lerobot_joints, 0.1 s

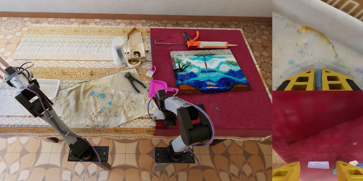R joints 15 88 38 -45 19 -72, 199 -234 13, -1 -35 -94, 100 -3 0, 42. L joints 49 146 125 -49 8 22, 396 640 14, 33 15 -93, 43 -90 0, 4. Camera -148 -16 955, 50 0 -87, 1 -100 1
{"right_j1.pos": 15.1, "right_j2.pos": 88.3, "right_j3.pos": 37.9, "right_j4.pos": -45.4, "right_j5.pos": 19.3, "right_j6.pos": -72.4, "right_grip.pos": 45, "left_j1.pos": 48.5, "left_j2.pos": 146.5, "left_j3.pos": 125.0, "left_j4.pos": -48.7, "left_j5.pos": 8.1, "left_j6.pos": 21.6, "left_grip.pos": 5}

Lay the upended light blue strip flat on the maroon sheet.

{"right_j1.pos": 15.2, "right_j2.pos": 88.6, "right_j3.pos": 38.1, "right_j4.pos": -45.1, "right_j5.pos": 19.2, "right_j6.pos": -72.6, "right_grip.pos": 42, "left_j1.pos": 48.5, "left_j2.pos": 146.5, "left_j3.pos": 125.0, "left_j4.pos": -48.7, "left_j5.pos": 8.1, "left_j6.pos": 21.6, "left_grip.pos": 0}
